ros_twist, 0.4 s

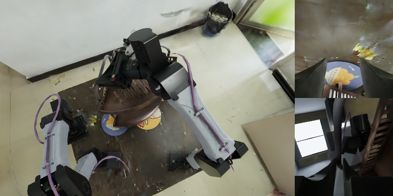R 257 139 409, 17 90 -41, -5 -40 -91, 11. L 144 301 66, -11 13 -99, 88 47 -4, 55. Camera 60 -8 838, 32 0 -95, 2 -100 0

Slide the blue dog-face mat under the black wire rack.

right_twist: {linear: {x: 0.003, y: 0.008, z: -0.006}, angular: {x: -0.04, y: 0.00, z: -0.01}}
right_gripper: {position: 0.047}
left_twist: {linear: {x: 0.000, y: -0.001, z: -0.001}, angular: {x: 0.00, y: -0.01, z: 0.00}}
left_gripper: {position: 0.056}
